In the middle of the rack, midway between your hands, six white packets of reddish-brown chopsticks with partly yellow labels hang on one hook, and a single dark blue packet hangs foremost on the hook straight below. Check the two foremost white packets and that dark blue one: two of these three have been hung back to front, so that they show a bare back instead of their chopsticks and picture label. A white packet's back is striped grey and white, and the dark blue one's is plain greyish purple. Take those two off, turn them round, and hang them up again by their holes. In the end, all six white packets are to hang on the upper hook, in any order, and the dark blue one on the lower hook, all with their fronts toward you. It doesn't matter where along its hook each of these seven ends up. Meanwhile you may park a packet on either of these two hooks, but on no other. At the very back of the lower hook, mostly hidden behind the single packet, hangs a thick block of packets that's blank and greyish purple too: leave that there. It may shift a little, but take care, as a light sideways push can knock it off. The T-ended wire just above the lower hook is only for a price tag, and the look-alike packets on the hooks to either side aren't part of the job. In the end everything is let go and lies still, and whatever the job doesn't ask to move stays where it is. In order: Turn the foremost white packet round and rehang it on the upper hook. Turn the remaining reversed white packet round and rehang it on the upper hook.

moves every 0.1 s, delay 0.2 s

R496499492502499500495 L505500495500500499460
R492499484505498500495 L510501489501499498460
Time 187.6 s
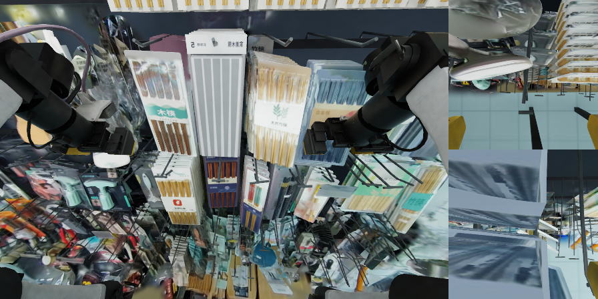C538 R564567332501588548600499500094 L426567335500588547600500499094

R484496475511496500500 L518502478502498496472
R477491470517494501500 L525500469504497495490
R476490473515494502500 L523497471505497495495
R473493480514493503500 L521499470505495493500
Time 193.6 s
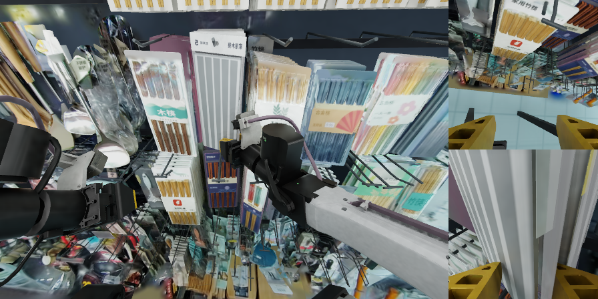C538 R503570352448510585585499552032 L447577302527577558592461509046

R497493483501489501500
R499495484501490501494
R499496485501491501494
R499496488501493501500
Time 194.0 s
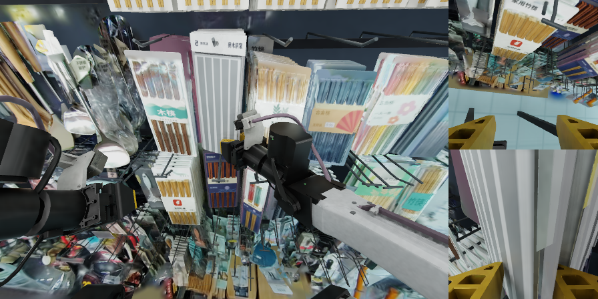C538 R502568349440509579580499560028 L447577302527577558592461509046

R498497489500493500500
R498497489500492500500
R498497488501492500494
R497495488501491501494
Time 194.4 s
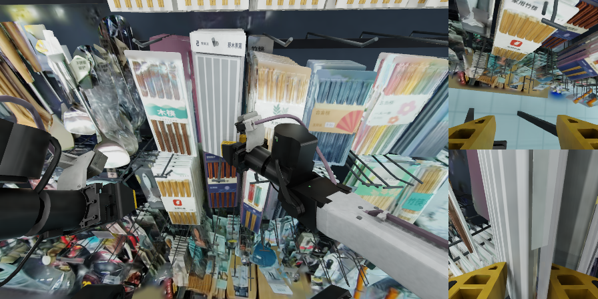C538 R501569346435509575576500565024 L447577302527577558592461509046

R497496490501493501490
R499497492501495501492
R500497494501497500500
R501497495
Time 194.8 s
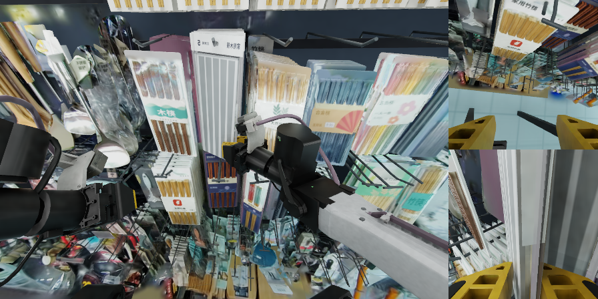C538 R500568344430509571572500570013 L447577302527577558592461509046

R502496497
R502496497
R502496497
R502496497
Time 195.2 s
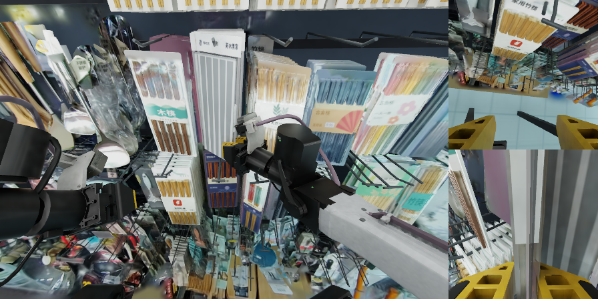C538 R500568344430509571571499571011 L447577302527577558592461509046

R502496497
R501496497
R500497497
R500498499
hold
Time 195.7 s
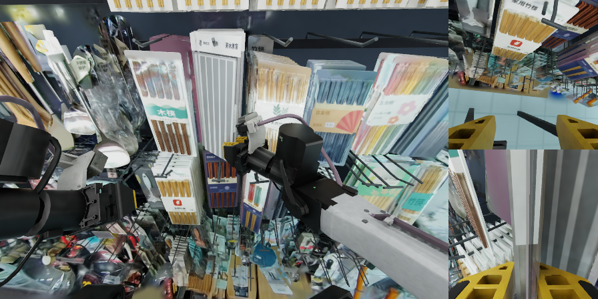C538 R500568343429508570570499571011 L447577302527577558592461509046

hold
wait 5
R500499500500500500489
R500499500500500500489
R500499500500500501492
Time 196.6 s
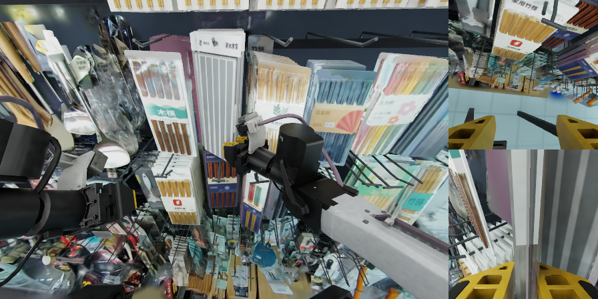C538 R500568343429508570570499572010 L447577302527577558592461509046

R500499500500500501492
R501499500500500501492
R500498498500497501492
R499496495500494502492
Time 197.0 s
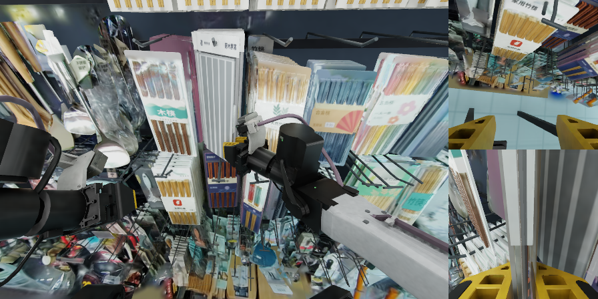C538 R500568343429508569570499572009 L447577302527577558592461509046

R498496489500488503492
R497495483499482503492
R497495477499478504492
R495494473498476505492
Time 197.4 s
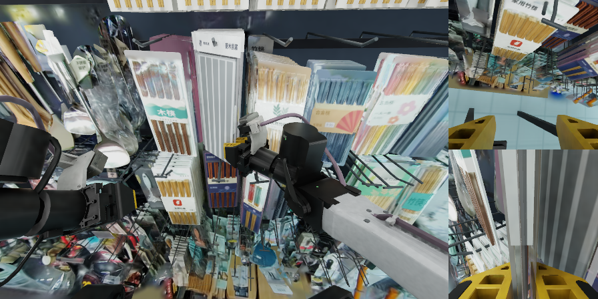C538 R500568341424508564564500577009 L447577302527577558592461509046

R494492471498479505492
R494490470498482505492
R495489470498487504492
R496489471498492503492
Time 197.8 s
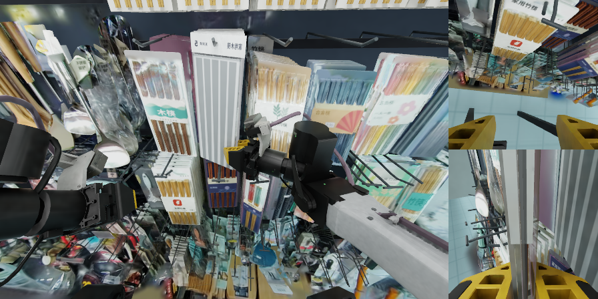C538 R500567335412506547548503588009 L447577302527577558592461509046

R497490473499495502492
R498491477
R498493483
R498495486
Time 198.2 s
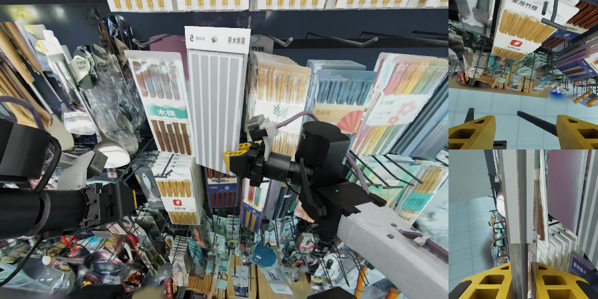C538 R499564327409505540541505591009 L447577302527577558592461509046

R497499488
R497500490
R497500491
R498500494
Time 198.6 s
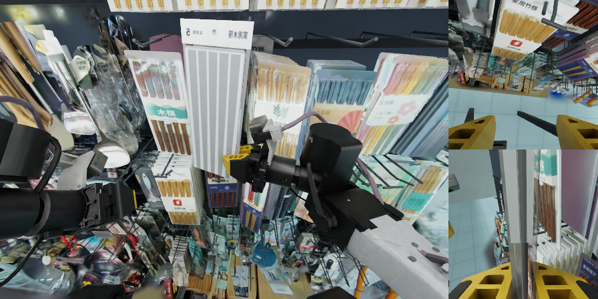C538 R499562322408504539539504592009 L447577302527577558592461509046

R499500494
R499500494
R499500496
R498501499
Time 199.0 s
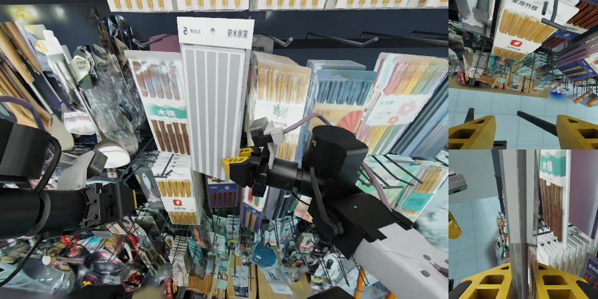C538 R499561318408504538538504592009 L447577302527577558592461509046

R498502501
R498502502
R499502502
R499502501
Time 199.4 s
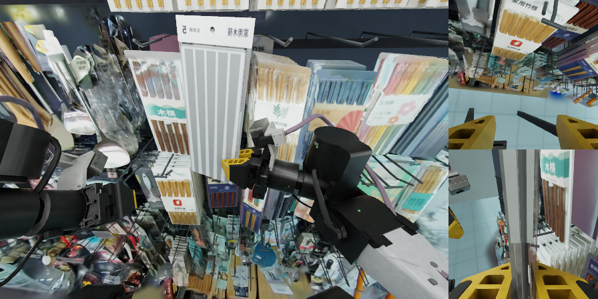C538 R499561318408504538538503592009 L447577302527577558592461509046

R499502501
R499502501
R498502502
R499502502
R499501501
R499501501
hold
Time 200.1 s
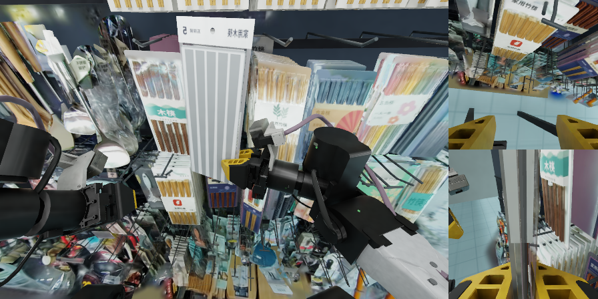C538 R499561318408504538539504592009 L447577302527577558592461509046

hold
hold
hold
hold
hold
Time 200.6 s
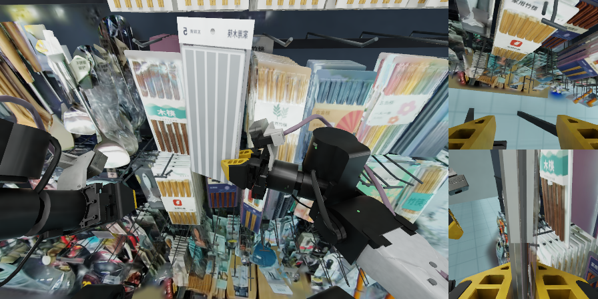C538 R499561318408504539539505592009 L447577302527577558592461509046

hold
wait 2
R501507493499500497492
R502513486497500495492
R506522479496501491492
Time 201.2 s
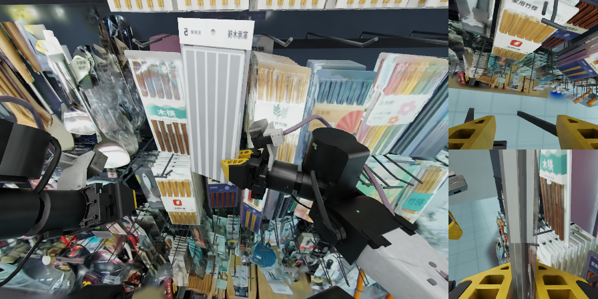C538 R499562318408505539539506592009 L447577302527577558592461509046

R509525476497502489492
R509526477499502488492
R510527480499503486492
R512530483499505484492
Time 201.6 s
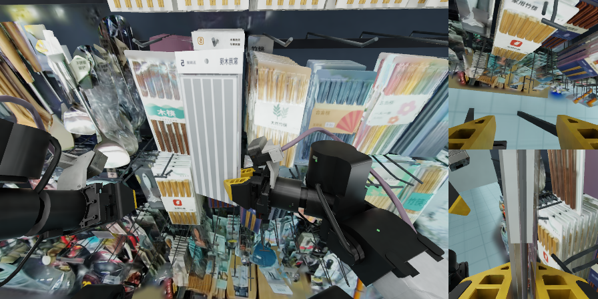C538 R501571310410518539541513590009 L447577302527577558592461509046

R511525488500505486492
R513525491500505485492
R514532491497506482492
R511523493499505486492
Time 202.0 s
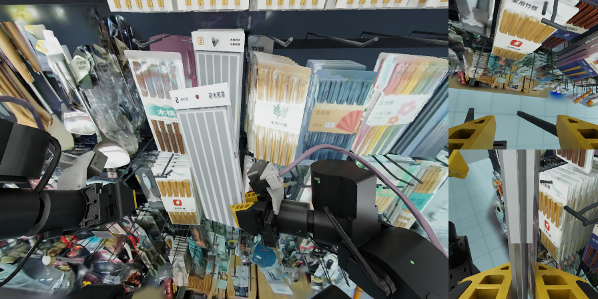C538 R504581302415534540546512588009 L447577302527577558592461509046

R512521495499505485492
R514527494496506483492
R515531492493506480492
R514528494494507479492
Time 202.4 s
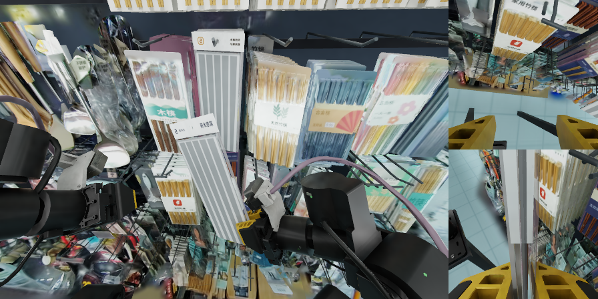C538 R508591298424552539551510585009 L447577302527577558592461509046

R513526496493510479492
R512523498494512479492
R509517500496514480492
R507512501498516480492
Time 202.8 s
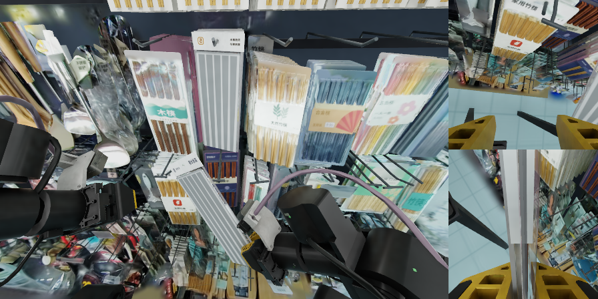C538 R511604292441573533554506584009 L447577302527577558592461509046

R499505502501518481492 L499500500499497499500
R493501502505520482492 L498499500497495498500
R483496500509521484492 L496499501494489496500
R476494498513523486492 L495498501492484494500
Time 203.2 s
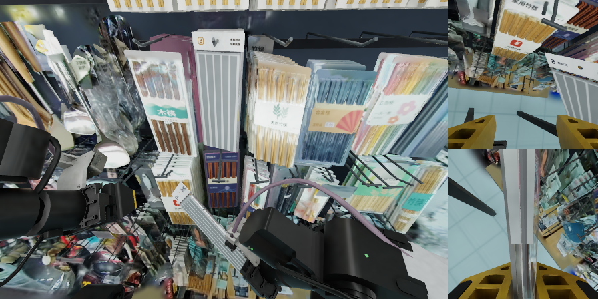C538 R513612287466589530559495580009 L447577302527577558591461510046

R467492497516523489492 L497496501491480493500
R463493495517523490492 L500493499491479494500
R472490500514518498492 L499493499494482496500
R477491502511515501492 L502495500495481497500
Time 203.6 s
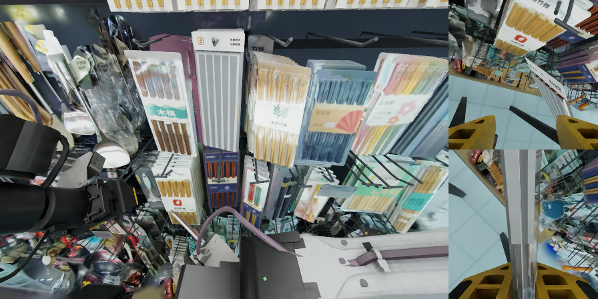C538 R504616281499591542565468569009 L448578302525581554586457526046

R482490503510511501492 L508497500495481498500
R484492503508507500492 L518501501496480499500
R490493504506505501492 L521505504497477500500
R494491506505503503492 L510502507501478500500
